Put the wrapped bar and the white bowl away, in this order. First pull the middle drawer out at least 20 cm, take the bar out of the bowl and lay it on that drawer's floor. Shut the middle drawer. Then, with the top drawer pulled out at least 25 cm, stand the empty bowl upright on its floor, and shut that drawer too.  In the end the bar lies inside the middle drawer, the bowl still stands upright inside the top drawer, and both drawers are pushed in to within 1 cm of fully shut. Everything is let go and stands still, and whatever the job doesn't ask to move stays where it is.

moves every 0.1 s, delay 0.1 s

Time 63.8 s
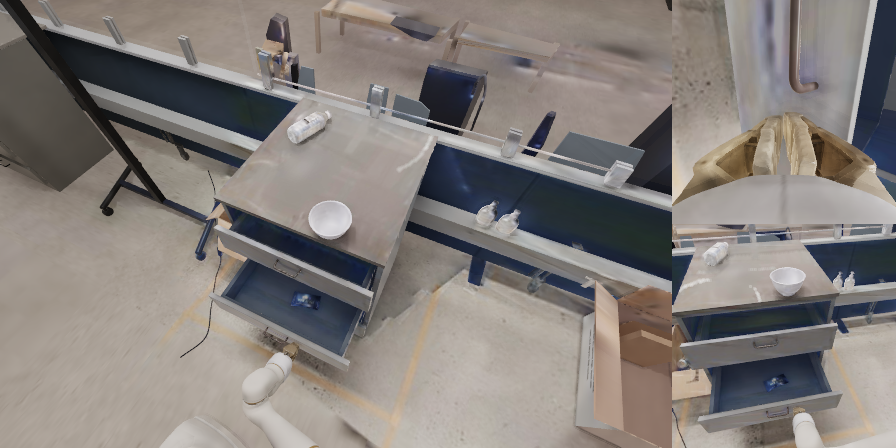C556 R462809324532564570472577442000e484697231

R515499535
R515498535
R515498535
R515498536
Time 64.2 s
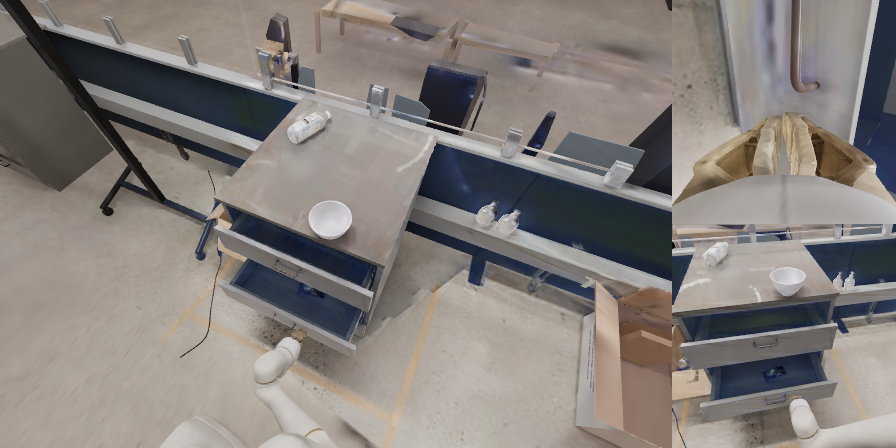C556 R468809337532564570471576442000e484696238

R516498537
R516498536
R515498535
R515498535
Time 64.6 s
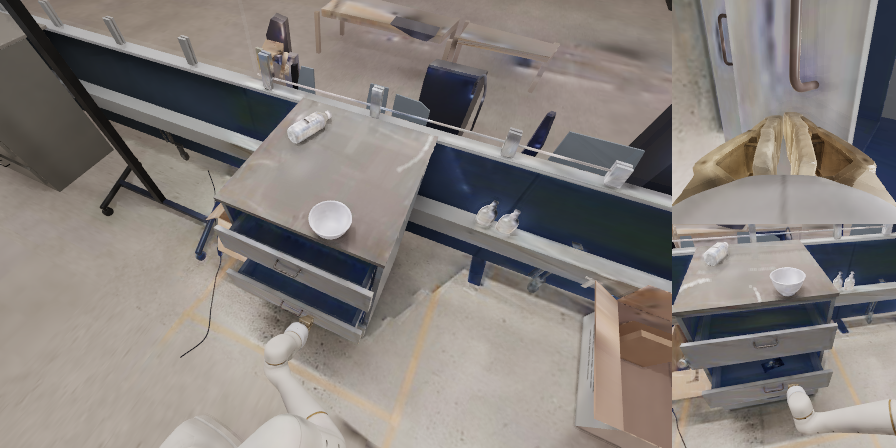C556 R474809350532564570471577442000e482696247

R515498535
R514498534
R513499530e497506517
R510499525e497506513
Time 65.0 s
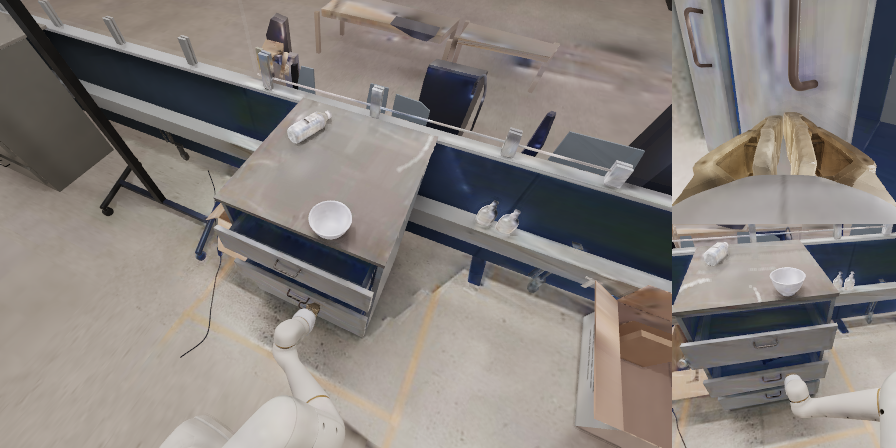C556 R481809363532564570472577442000e481697254

R508500520
R506500516
R503500510
R502500508
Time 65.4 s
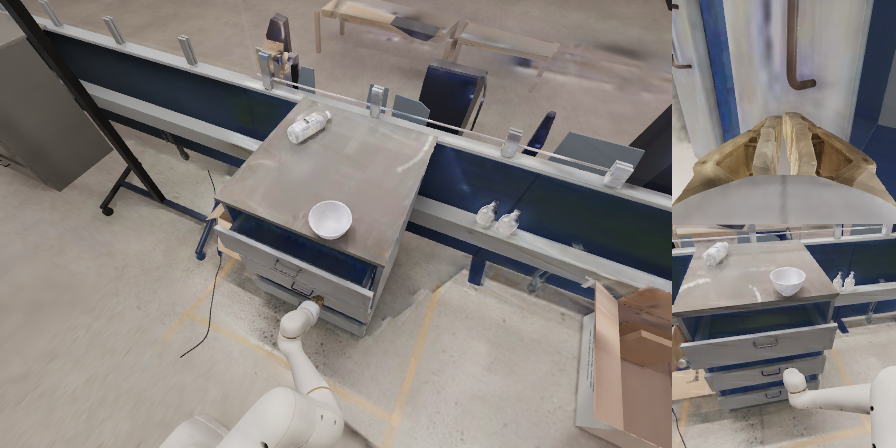C556 R484808370532564570472577443000e480698259

R503500509
R503500509
R502500508
R502500507
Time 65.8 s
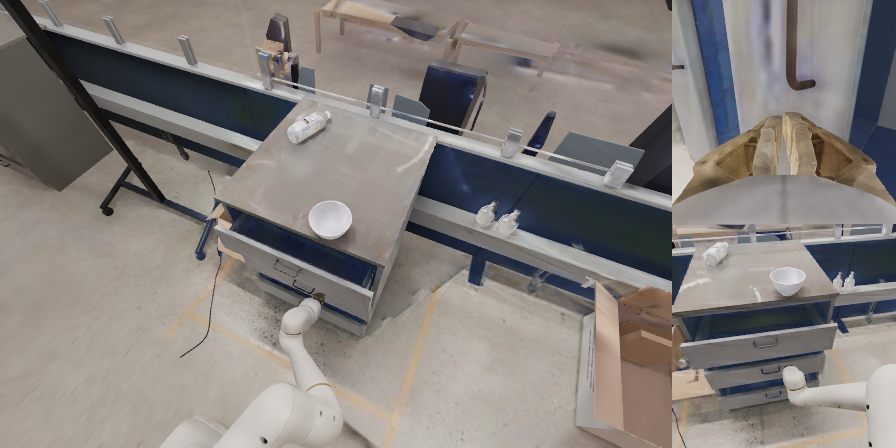C556 R485808373532564570472577443000e479698260

R502500507
R502500507
R502500507
R501500505
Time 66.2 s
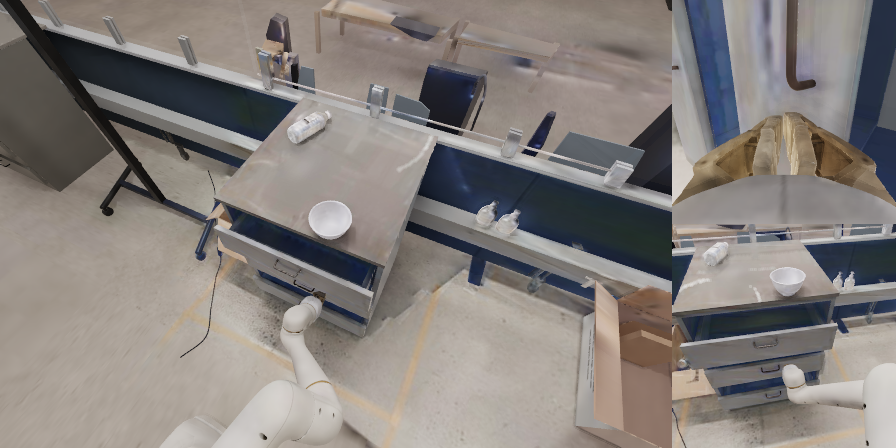C556 R486809374532564570472577443000e479698262

R501499504
R501498504
R501498504
R501498504
R501498504
R501498504
R501498504
R493489495502500499514
R485479485502501499507
R477471471501502500506
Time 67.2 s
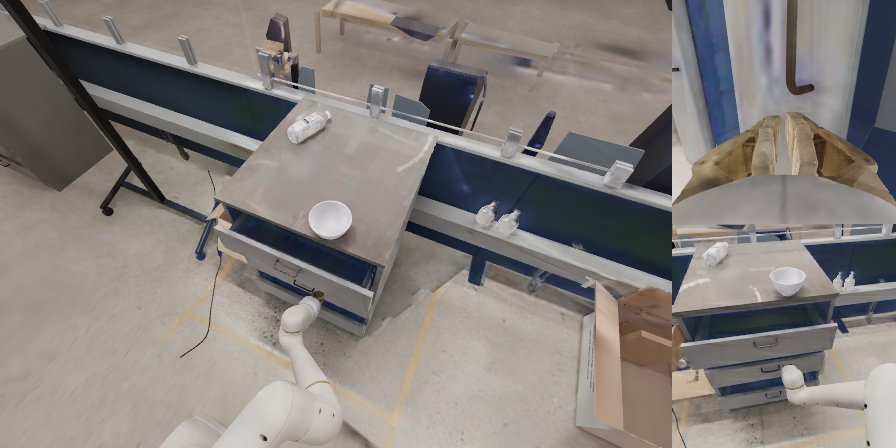C556 R483807373532563570472577443006e479697260

R475465465501503499500
R473462464501503499507
R473461465501502500505
R475456469501502499509
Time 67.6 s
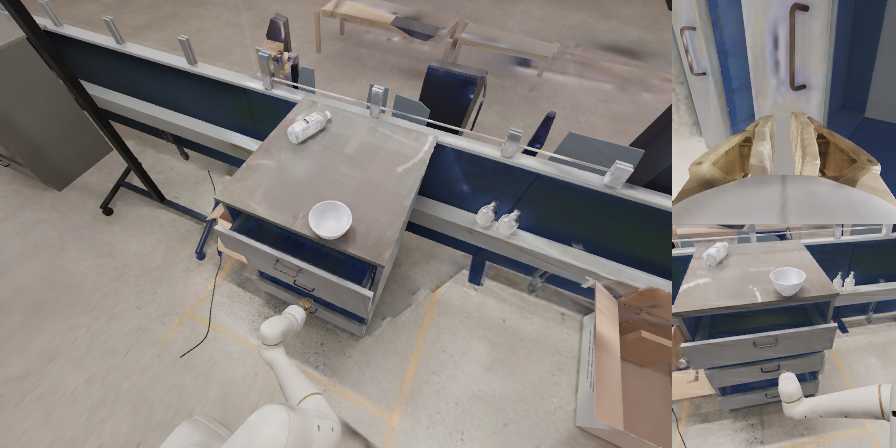C556 R471794359535563569470578445013e478687251

R477452473501503499507
R479446486502500499510
R483442495503498498507
R487438502503498497509
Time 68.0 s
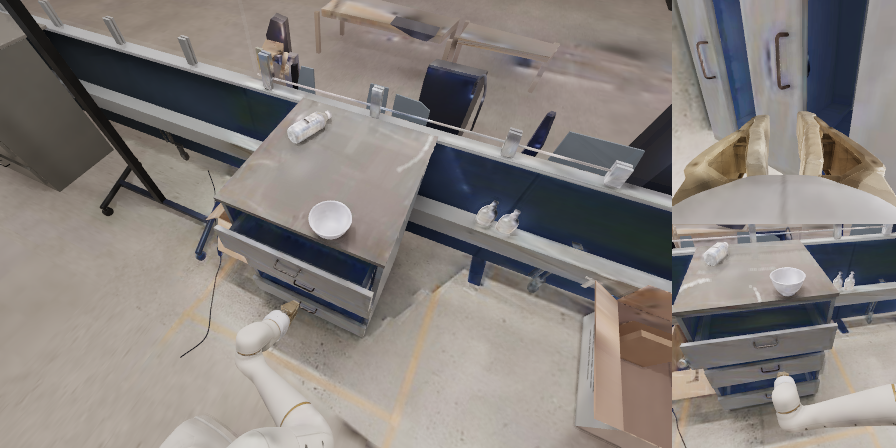C556 R461775350536562570469578446025e474673242

R489438507503498497506
R489437510503497498508
R489437509503498498506
R491439510503498497509
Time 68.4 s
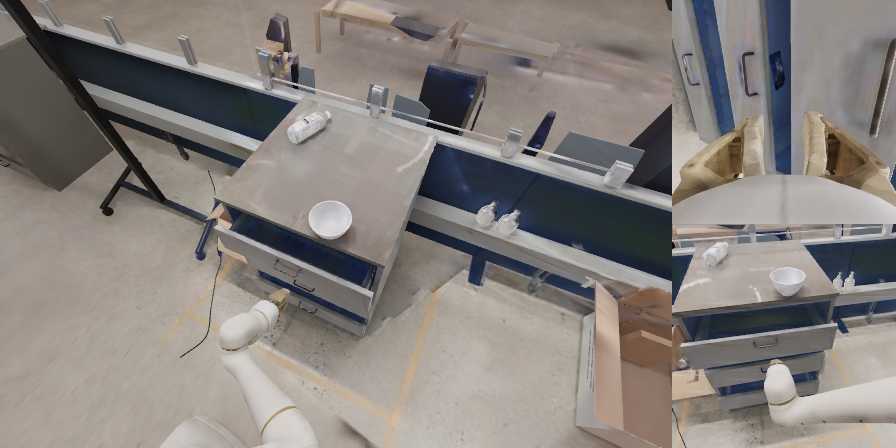C556 R455752352535560572472580447035e466658235

R491443512503498498506
R498464517503499499500
R504483523
R507503523
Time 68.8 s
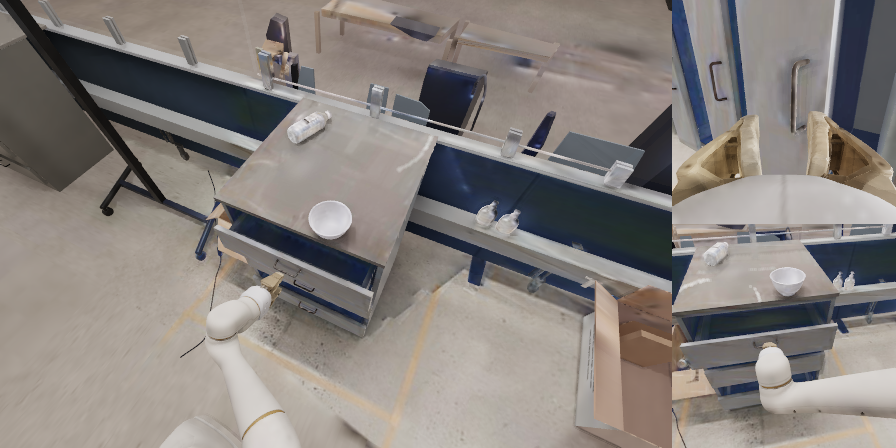C556 R453734358535556575475583450042e460650231

R506513522
R506517520
R506516519
R503510512499499500460
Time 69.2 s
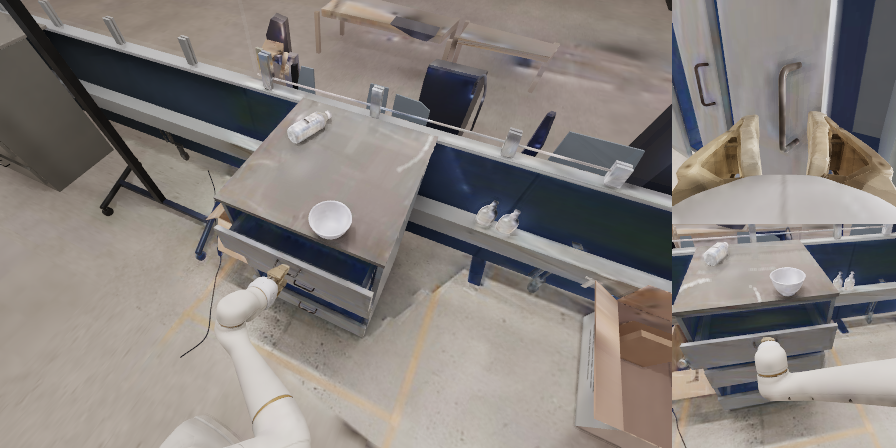C556 R457737366535556575475583450042e463654238

R499505504499499500460
R499501501500500500473
R500501501500500500493
hold
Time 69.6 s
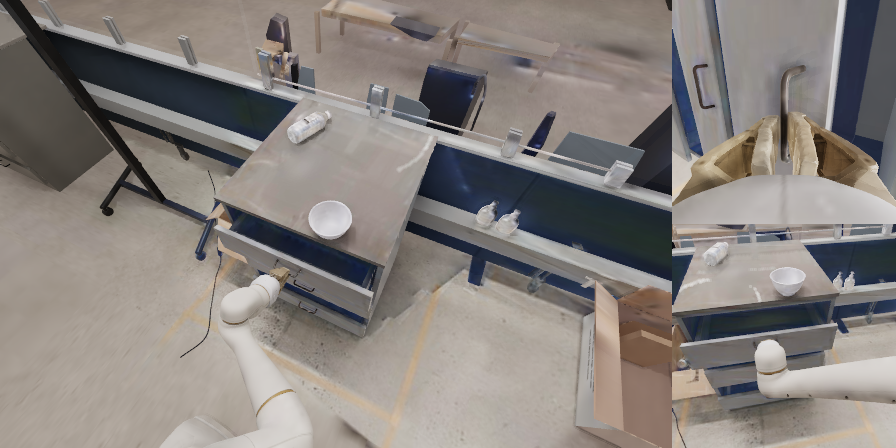C556 R457739368534556575475583449005e464655240

hold
hold
R493501487
R487501474
R484501468
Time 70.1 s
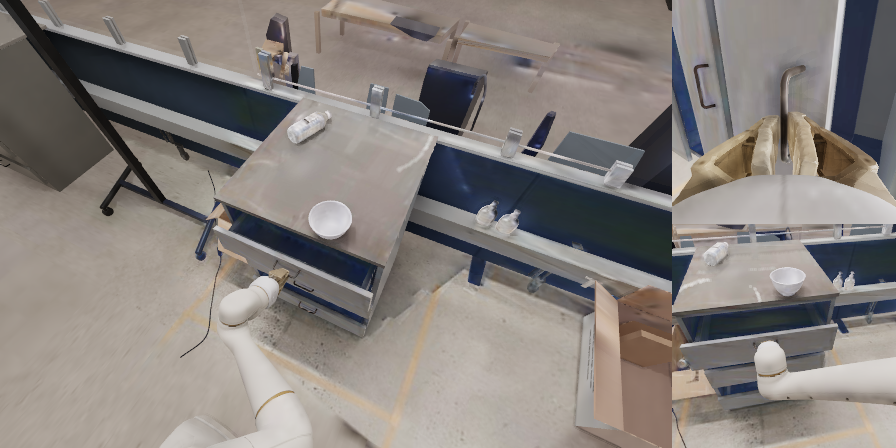C556 R456739365535556575475583450005e463655239

R485500468
R484500467
R483501466
R483501465
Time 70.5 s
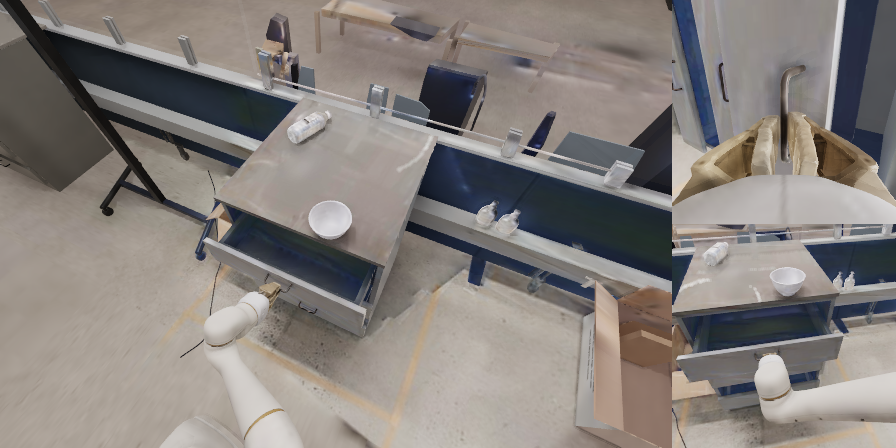C556 R450739352535556575475583450005e460651230

R483500465
R483500466
R483500466
R483501465
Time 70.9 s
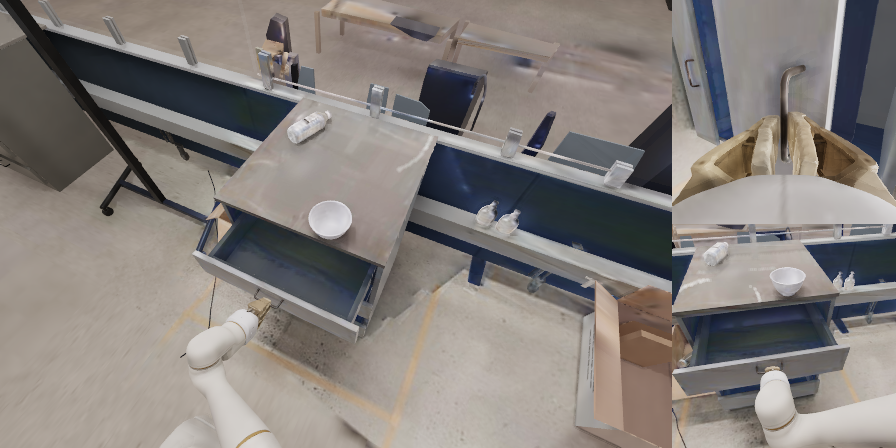C556 R443739339535556575475583450005e456646221

R483501466
R483501467
R484501470
R486501474
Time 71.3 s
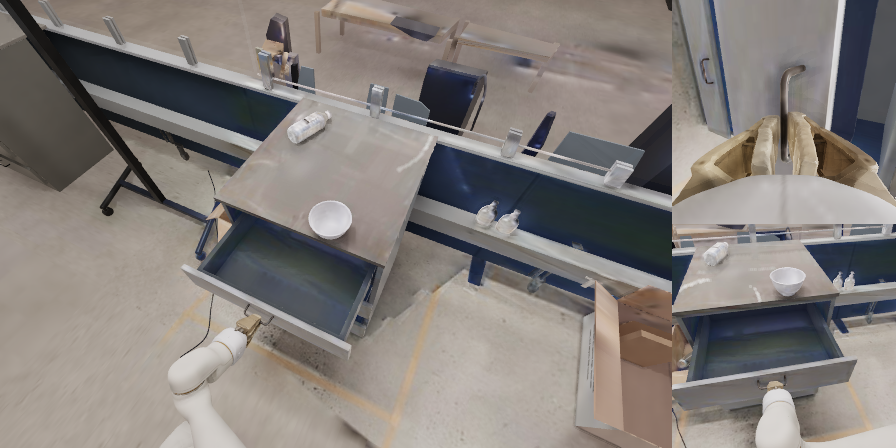C556 R437739326535556575475583450005e450641213

R489501479
R492501486
R493501489
R493501489
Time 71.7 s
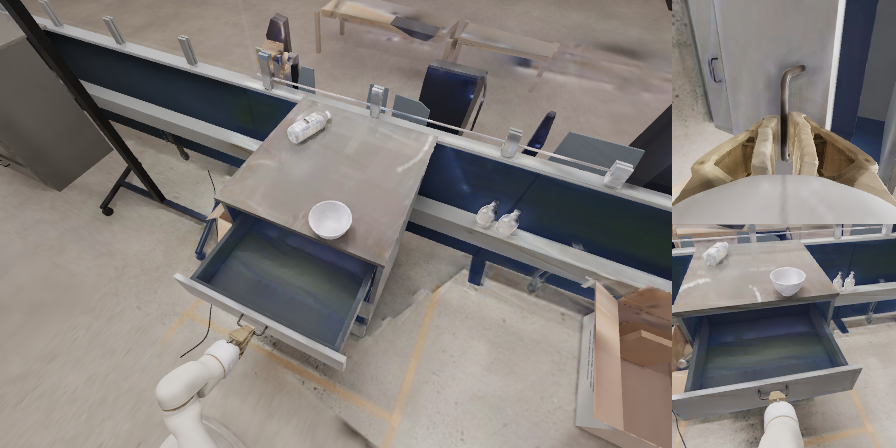C556 R434739319535556575475583450005e445638207

R493501489
R494501491
R495501493
R495501494
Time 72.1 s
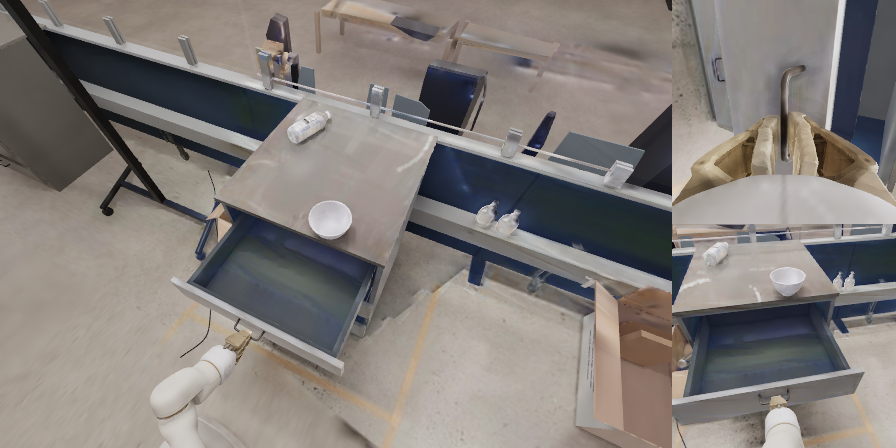C556 R433739315535556575475583450005e442637205

R495501494
R495501494
R496501496
R496501497500499500532
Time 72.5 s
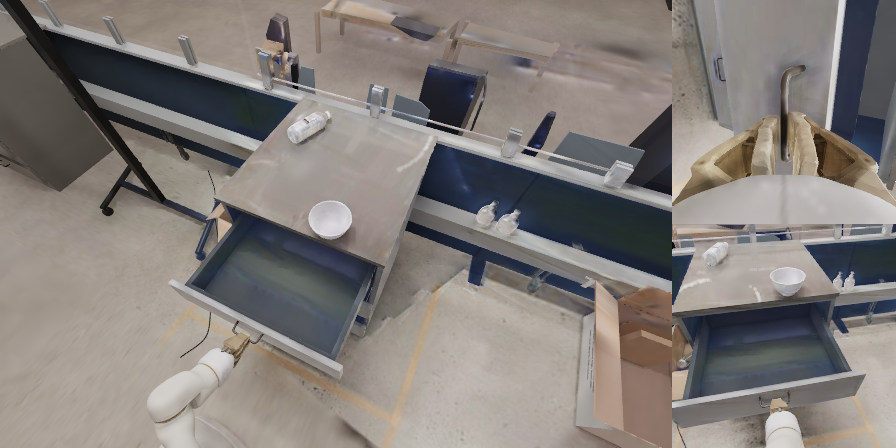C556 R432739313535556575475583450005e440636203

R496500498500499500532
R499500498500500500523
R500500499500500500505
hold
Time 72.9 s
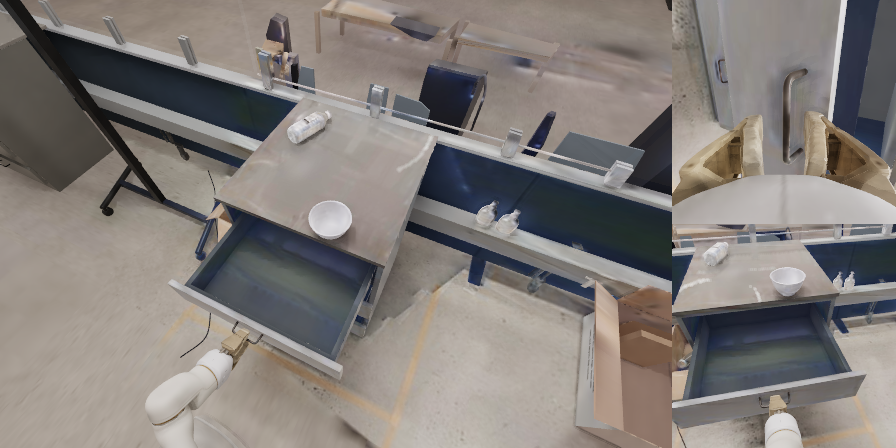C556 R430739313534556575475583450036e438635202

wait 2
R496488491
R492476482499500500500
R503457489495502501500
R513444500490503502500
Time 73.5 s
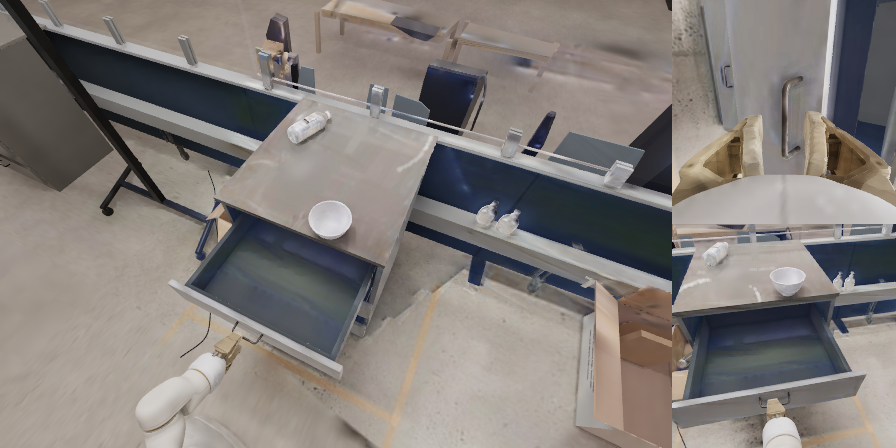C556 R426734310530560574474580446036e426629195

R525439513492503501500
R527444522493502501500
R523462525494500503500
R519474526496499504500
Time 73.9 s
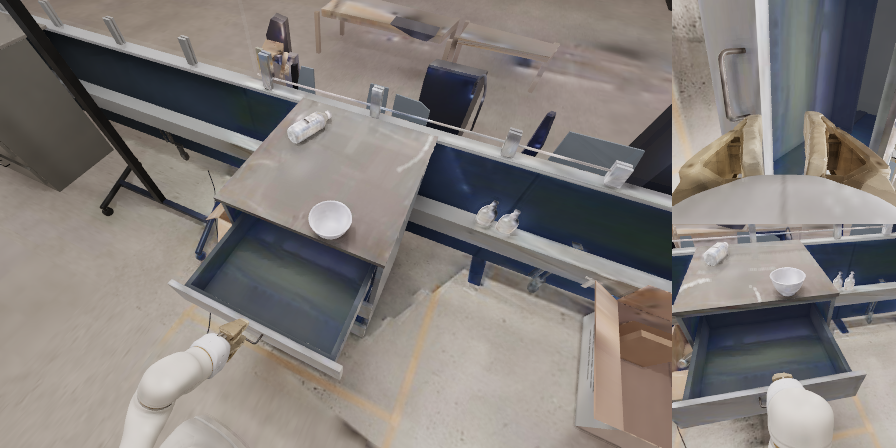C556 R436713314531570564470571437036e406622187

R521483523496500504505
R521485523496500504505
R520487522496499504500
R520487522496499503500
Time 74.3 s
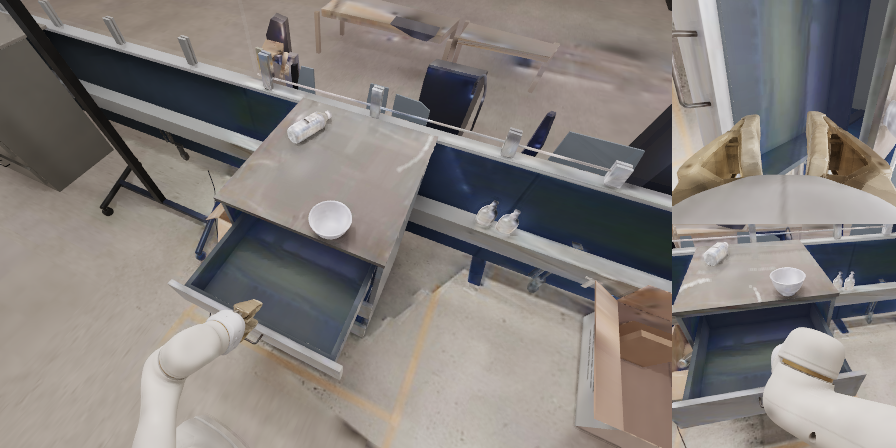C556 R446705323528575559467566432040e421625192

R521487522496499503500
R520487523496499504500
R521487523496500504500
R520487523496499503500
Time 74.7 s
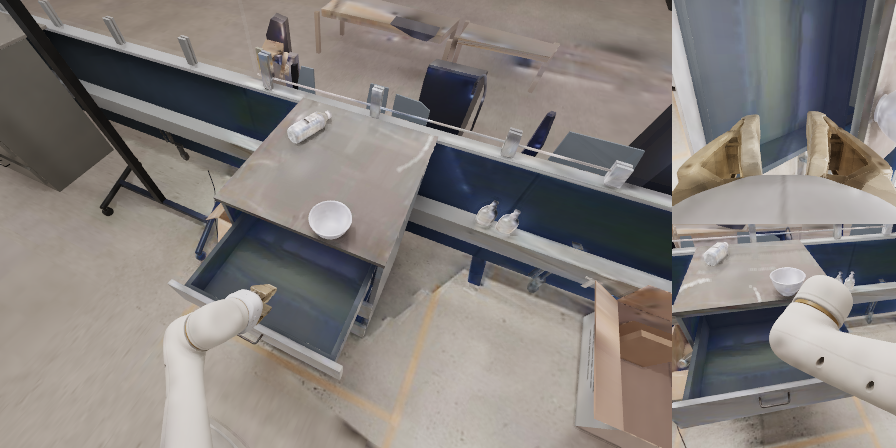C556 R456698330526580554465560428041e434629200

R520487523496499503506
R520487523496500503506
R520487525496499503505
R519487526496499504500
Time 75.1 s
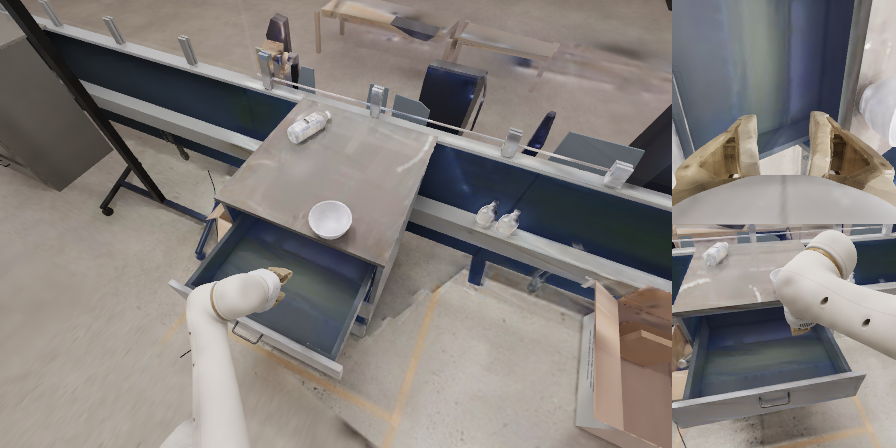C556 R466691338524584549464555425046e444634210

R518488525496499504500
R517488527496499503500
R517489529496499503500e512508541
R515490529496499503500e509507542
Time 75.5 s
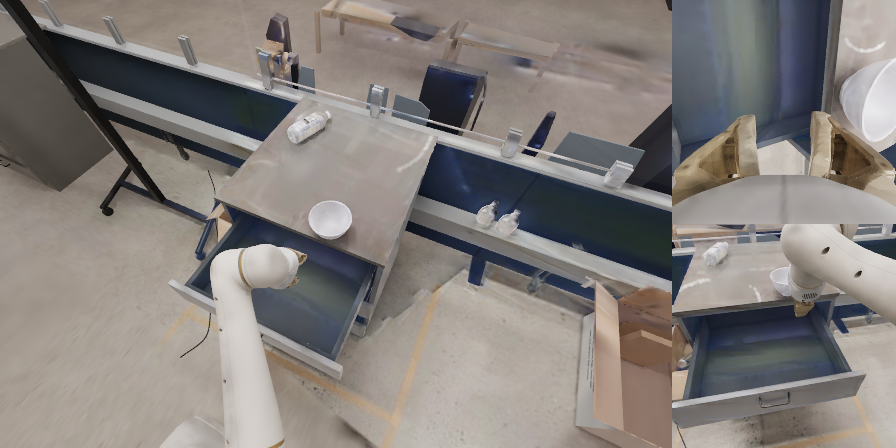C556 R476685347520588544461548422048e451638224

R510489530497499502500
R507492528497498502500
R507495524498498501500
R505496520498499501500
